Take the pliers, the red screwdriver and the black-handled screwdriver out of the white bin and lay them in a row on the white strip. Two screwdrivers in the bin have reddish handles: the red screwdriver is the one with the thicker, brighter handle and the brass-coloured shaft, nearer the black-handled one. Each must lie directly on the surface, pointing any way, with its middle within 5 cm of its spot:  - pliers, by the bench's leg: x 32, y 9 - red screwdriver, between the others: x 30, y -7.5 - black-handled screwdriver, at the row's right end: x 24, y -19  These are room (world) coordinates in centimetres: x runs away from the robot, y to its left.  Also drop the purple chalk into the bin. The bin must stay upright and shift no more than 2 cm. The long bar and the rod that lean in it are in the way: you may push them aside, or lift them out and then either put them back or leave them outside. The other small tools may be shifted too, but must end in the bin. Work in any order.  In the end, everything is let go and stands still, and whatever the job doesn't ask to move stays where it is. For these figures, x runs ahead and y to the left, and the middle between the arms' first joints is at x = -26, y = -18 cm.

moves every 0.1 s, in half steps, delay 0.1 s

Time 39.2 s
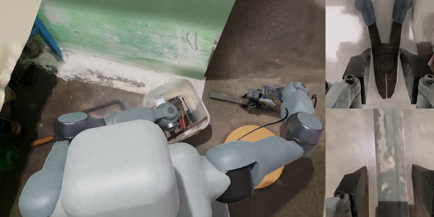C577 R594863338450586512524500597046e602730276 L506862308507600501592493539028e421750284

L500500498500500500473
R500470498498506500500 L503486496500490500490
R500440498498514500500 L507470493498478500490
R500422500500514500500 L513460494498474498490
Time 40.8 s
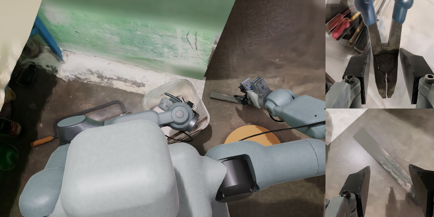C577 R578822338476589539584499555040e621677267 L524817321518593531549464579028e422752281

R448434485496536499495 L474386496514512492490
R451438490498532498494 L480424511511508498490e482502489
R457446493498526498500 L498464510507504497490e507520469
R464454496498522500500 L507496495
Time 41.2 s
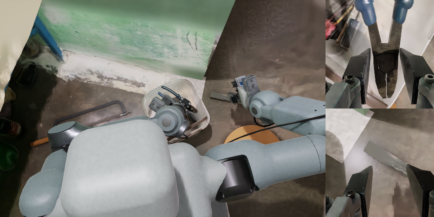C577 R569808335489590542595498530034e619667270 L521801321524589538551455573028e416754276

R480472501500512500500e497484508 L501496504
R486478502502508500500e497488508 L500492510
R490480498500512498500 L501494508e512514476
R486478500500512500500 L501494506e515518470
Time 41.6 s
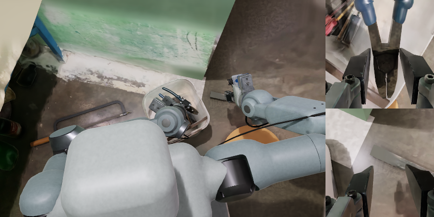C577 R566803335493590542598497521033e619665270 L520800322524589539551454573028e417756273

R486480502500508500500 L503498496
R491484503500508500500
R491484503500508500500
R493484503500508498500 Le512512478
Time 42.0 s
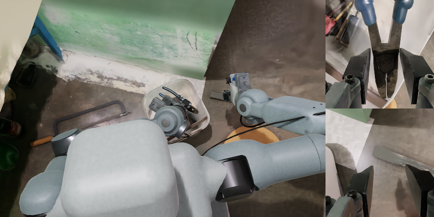C577 R563800335496591542599498515033e619665270 L521800321525589538551455573028e418758270

R491486503500506498500 Le515514474
R490488500500506500500 L501502496
R496492501
R498496502
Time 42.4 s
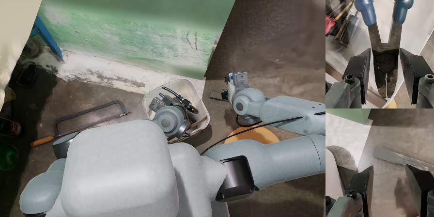C577 R562798334498591542599497511033e619666269 L521800321525589538551455573028e419759268

hold
hold
hold
hold
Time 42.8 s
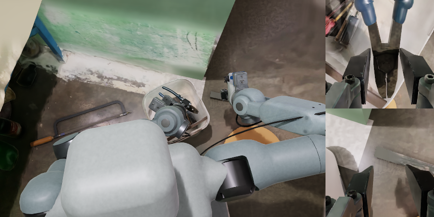C577 R562798334498591542599497511033e619666269 L521800321525589538551455573028e419759268

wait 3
R485500493 L475484506499508506490
R468502484496498501500 L451468512498516512490
R453502480493498503500 L439456526500518514490
R458500483496498501494 L435460546501520516490
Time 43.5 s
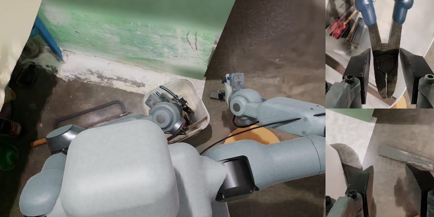C577 R558798332498592540599497511033e620671268 L514795322523592533560460570028e412751278

R456498484498498502494 L439470548497520516490
R458500483498498502495 L437476550495516517490
R469500489 L454482543500508512490e469428553
R471500489498500502500 L452490541500510512490
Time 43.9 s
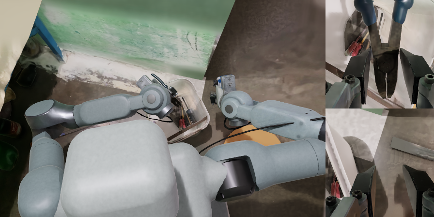C577 R551799329497592538599498512027e621679267 L504791329518594528571468563028e403737292

R466500488496500499500 L441496535493516515490
R454500482496498501500 L429492549495516519490e466434533
R469498491 L455492539498510512490e474434534
R473498489498500502495 L452502534498510510490
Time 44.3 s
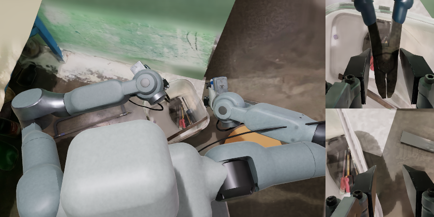C577 R545799326497593536599498512027e621690265 L495789335512597523580477556028e398726298

R468500486496500499495 L437516526492514513490
R456500482496498501500 L423518535491514515490e464448508
R468500486 L447510527494510509490e473444516
R472502487496498501500 L443514527496510510490
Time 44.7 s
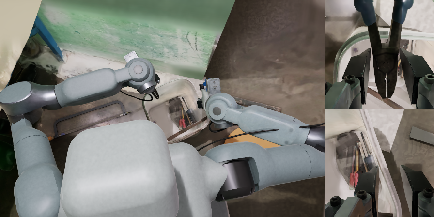C577 R538798324497594534599499513023e619701263 L483791340506598517587486547028e392717301

R466502484 L435526521494514511490
R460502483495500503500 L423532523491514515490
R470502485 L446522519494508509490e485470504
R474504487496498501495 L446520519494508509490e487468506
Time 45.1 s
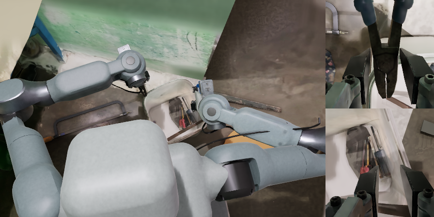C577 R532799321496595531599500513023e616710263 L472796343501599512592495538028e388712301

R468508484496498499495 L435524521494514513490
R460510483496498501500e480540523 L423532525491514515490
R472508487e487516526 L444522517494508509490
R475510490496500499500 L444522519494506509490
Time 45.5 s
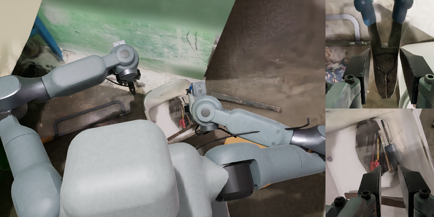C577 R526800318495596529599501514018e613716265 L462801346495600508596503529028e386708301

R470514487494500499500 L438526520492512511490
R462516483494498501500e478532525 L425532524492514513490
R477512490e489508529 L444524517494508509490e495478505
R489522496498500498500 L444526517494508509490e499478508
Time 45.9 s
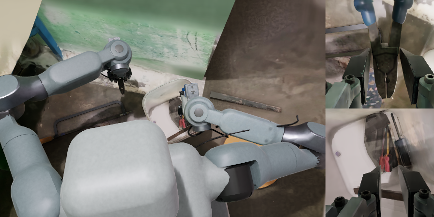C577 R520802315495596526599501514018e609723269 L451807349489599503598511519028e385707301

R492534499497502495500 L438530520494512511490
R492542499497502493500 L427538522494512513490
R496530501e486512524 L447528515494508509490
R496532497497502495500e489504529 L451530514499500504490e494488501
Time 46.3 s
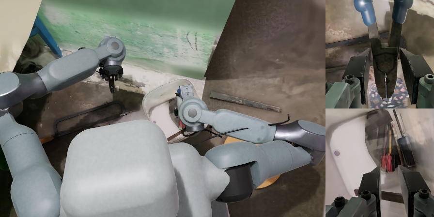C577 R518807315498597525599499513018e606727271 L441812352483598500598517510028e385705302

R498536502497502493500 L445538515e485490493
R496544499497502493500 L426542518502494502490
R498532500 L443530515502494500490
R504532503499502496500e491504519 L452536510502494500490
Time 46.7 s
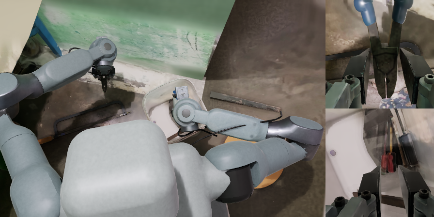C577 R517814315501597524599496512018e602730275 L431820355483598501598517511028e383705300

R506538503499502494500e488504522 L447544511502494498490
R507544505499502494500 L433552511500494500490
R504532503 L444536509500494502490
R505532505499502496500 L452536510502494500490
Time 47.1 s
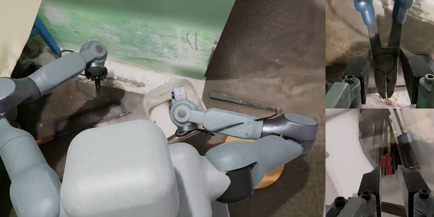C577 R518821316505597523599493511018e600732278 L422828357484599502598516513028e381707298

R505538505499500494500 L447544513502494498490e498498500
R505546505497500493500e483512515 L431552511502492500490e500500500
R506534503e489502518 L441534512502494502490
R505532505499502496500 L449534514
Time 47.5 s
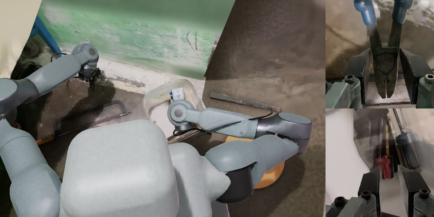C577 R518828317508597522599490510018e597735279 L413836360485599503598514516028e381709297

R506538503499502494500 L445544513502494500490
R505544505499502494500 L433552513502492500490
R508532503 L446536509e509502506
R508534503499502496500 L450538510e515504509
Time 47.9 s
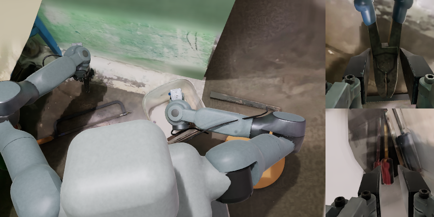C577 R519834318511597521599487509018e594737280 L405845361487599503598512518028e383712297

R506538503 L453540516504496503490
R506540503499502496500 L447542511504494503490
R508532501e485506514 L452536506502494500490
R504520499e491500515 L468520507
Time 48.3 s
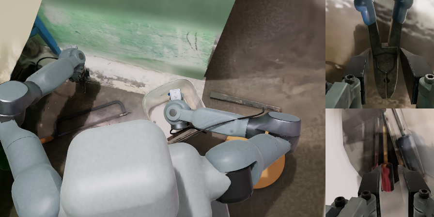C577 R519841319513597521599485508018e592739281 L399852363487599505597511520028e386715298

R506520503499500496500 L479518505e516500511
R504524503 L487522502e522502514
R504524501499500496500 L485520504
R506520501 L483514505
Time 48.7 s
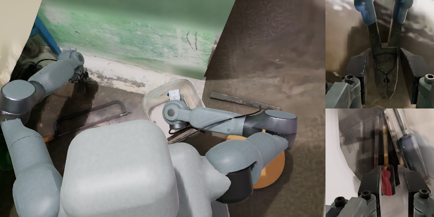C577 R519844319515597520598483508018e590740282 L398856364488599505597511520028e389716299

R504516501 L483514503
R504516503498502498500 L489514504
R502516500 L487514504
R502516500e492500513 L486512502
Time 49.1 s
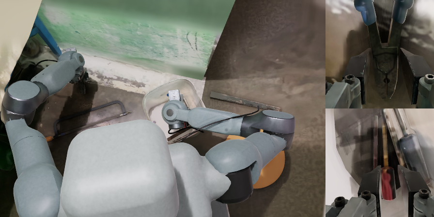C577 R520847319516597519598482507018e589741283 L397860364488599505597511521028e391718300

R504512503e495496515 L486508502e513498508
R504506501 L487504502500498502520e510494510
R504504501 L486498508501500504520
R502502498 L486494508502498502517
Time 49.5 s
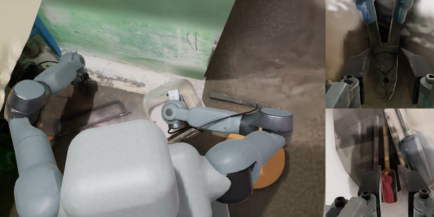C577 R520848320516597519598482507018e588740284 L397861363487599504597512521035e393719300

L489498502502498502505
L490500500
L490500500
L492500501
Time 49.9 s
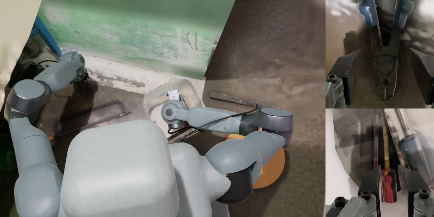C577 R520848319516597519598482507018e588740284 L396861364486599505597512521046e393719301

L494498501
L496500501
hold
hold
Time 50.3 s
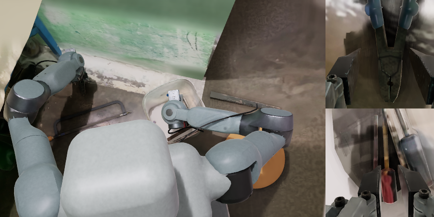C577 R520848319516597519598482507018e588741284 L395860364486599505597513522046e393718301

hold
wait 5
R504524503 L502470498504502501500
R507546505 L504440499508502501500
R510544504 L506438499506502499500
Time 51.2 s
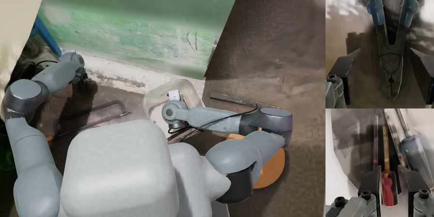C577 R520851320516597519598482507018e588741284 L395857364485599507597513522046e390716300

R508534499 L524442490510504500500
R506530503 L530440479516504501500
R502524500 L530452479512506500500
R502518500 L538456470512506500500
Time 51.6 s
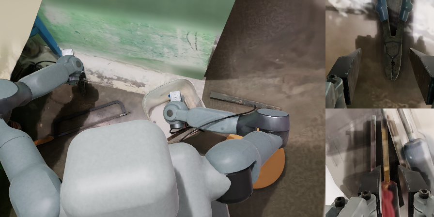C577 R522858321517597519598482507018e586742284 L397845362484597517597513521046e377705296

R500516500 L537450464518506503500
R500512500 L533458463514506502500
R500508498 L541460462514506500500
R496504497 L537450464518506503500
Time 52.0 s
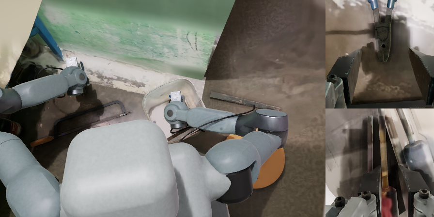C577 R523860321517597519598482507018e586743284 L403836357482594529597513520046e371700291

R496504497 L533460463514504502500e471494469
R496502499500500498483 L524480478506504499500e483504481
R496502497500500498483 L512496492
R496500497500500500490
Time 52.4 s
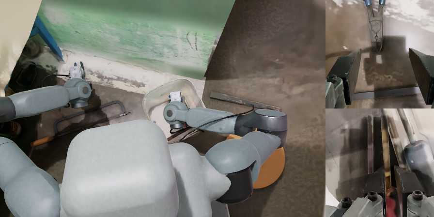C577 R522861321518597519598481506005e585743284 L406831352481592535597513519046e367699288

L502498502
hold
hold
R496470499
R496440499
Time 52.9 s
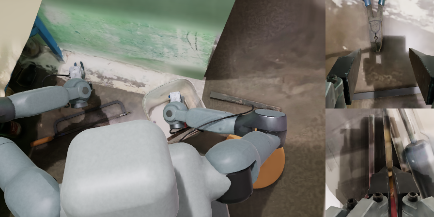C577 R523859321518597519598481506005e586743284 L407831352481592535597513519046e367699288

R493442503
R485440507501500506496
R481434505501502508496
R480422511505502509496
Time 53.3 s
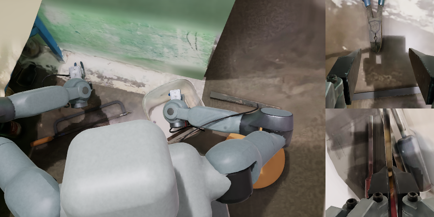C577 R521847321516597518598483506005e589740284 L407831352482592535597512519046e367699288

R483448507503502507496
R483450505501502506496
R481438505503502509496
R476422510505504509496
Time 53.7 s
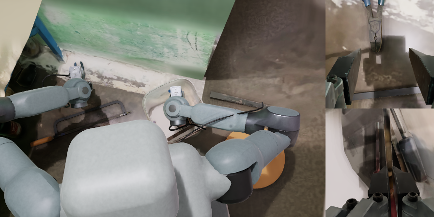C577 R518838321512597519599487504005e592737285 L407831352482592535597512519046e367699288

R483444505503502507496
R481446507503502509496
R483436505501502508496
R476422510503502509496
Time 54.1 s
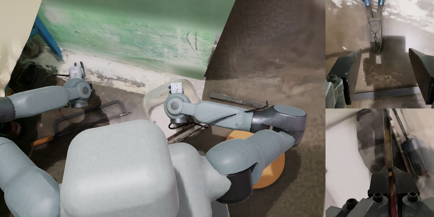C577 R514825321506598520600493502005e595733285 L407831352482592535597512519046e367699288

R482444509503502507496
R481446507503502509496e509474520
R481436505503504509496e510468524
R478428510505502509496
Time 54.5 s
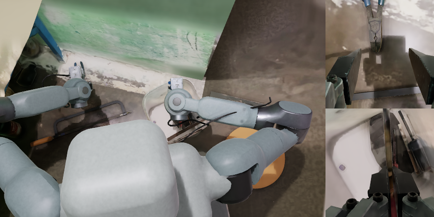C577 R511815322502598521600498500005e597730287 L407831352482592535597512519046e367699288

R483448503503500507496
R482460511503502507496
R478466510501502506496e497480530
R475468514e494476535
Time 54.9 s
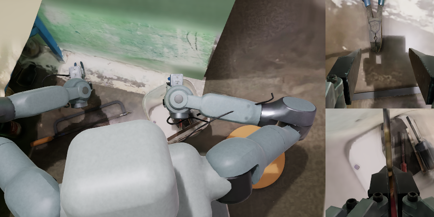C577 R506804323497598522600504498005e598726291 L407831352482592535597512519046e367699288

R482474513501500504496
R485480507
R489484506501500504496
R489484506e500474524
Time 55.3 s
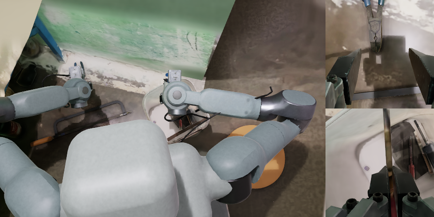C577 R503801325495597523600506498005e597723295 L407831352482592535597512519046e367699288

R489486506e499468530
R492486509502500502496
R493488505
R495490503
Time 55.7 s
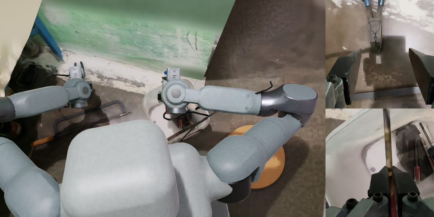C577 R501799326493597523600508498005e597720298 L407831352482592535597512519046e367699288

R497492504e499482516
R498496502e500482514
hold
hold
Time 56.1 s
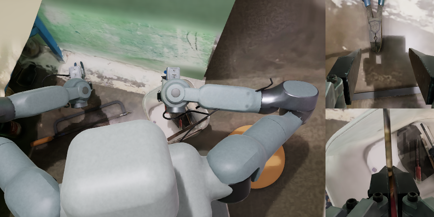C577 R501798326493597523600508497005e596718300 L407831352482592535597512519046e367699288

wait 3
R473496516499500506496
R448494530498498512496
R434492543498498514496
R458496531499500508496e478492531
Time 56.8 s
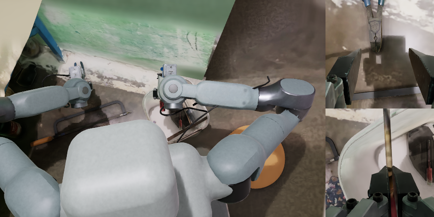C577 R493797330486597521599514499005e593719303 L407831352482592535597512519046e367699288

R456500533499500508496e476490532
R447506536498498510496
R438508544498498512496
R460506532499500506496
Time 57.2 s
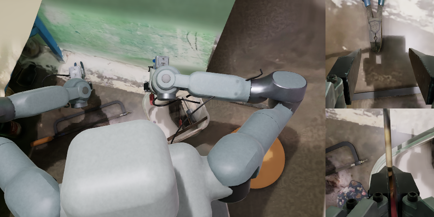C577 R482797336479596519598521500005e588719308 L407831352482592535597512519046e367699288

R458508533499500508496
R445512537498498510496e470502523
R440514544498500512496e463506526
R462510532499500508496
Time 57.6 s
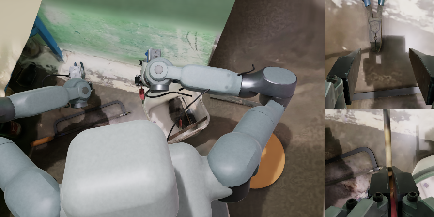C577 R471798343472594518596528501005e582721312 L407831352482592535597512519046e367699288

R465520528497500508496
R451526536498498510496
R444534541498500512496
R467526529497500508496
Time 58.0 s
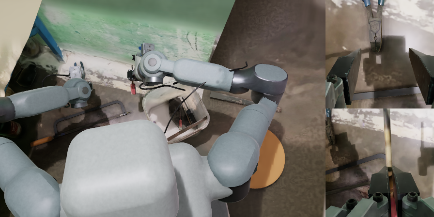C577 R463802347466593516594534502005e577723314 L407831352482592535597512519046e367699288

R471534527502502502496
R462544532506504501496
R456556529504506501496
R476542520e468530495
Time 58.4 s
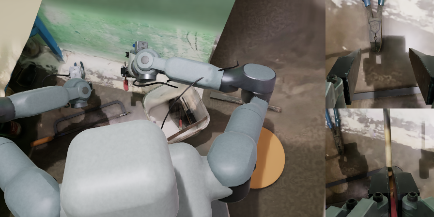C577 R456809353464591518593537501005e570727316 L407831352482592535597512519046e367699288

R480546521504504501496e471532489
R476558524506504503496
R472570524504504503496
R485550516
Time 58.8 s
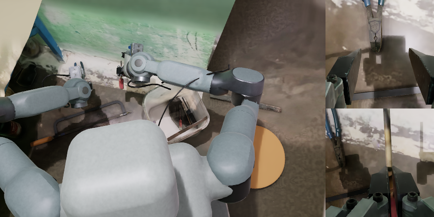C577 R450818358463590522592538500005e563733315 L407831352482592535597512519046e367699288

R487550518502504498497
R480558523506504501497
R476572520504504501496e454536482
R489554514e468528484
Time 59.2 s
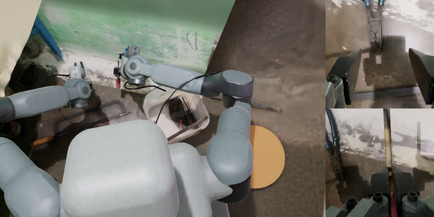C577 R445830363463589526592539500005e556737313 L407831352482592535597512519046e367699288

R485552516502506500497
R480558525506506501497
R476572520504504501496
R489554514
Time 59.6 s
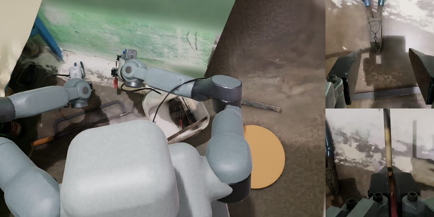C577 R440841366462588529592540498005e548742311 L407831352482592535597512519046e367699288

R495552517504504499497
R489556518506504499497
R488560510
R494548511502504498497
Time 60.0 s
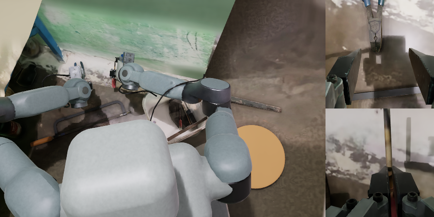C577 R437849369462587532591540497005e541744310 L407831352482592535597512519046e367699288

R500528510
R502526500
R500526500
R502526500
